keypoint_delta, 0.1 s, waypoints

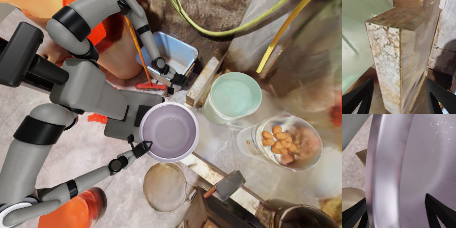R -242 757 -24, 39 83 39, 73 -54 42, 62. L 2 737 384, 50 86 -7, -73 46 51, 61. Camera 1063, -12 97 23, 99 12 0

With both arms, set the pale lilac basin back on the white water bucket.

R500500500497502498503498502 L437492488516499468485482434
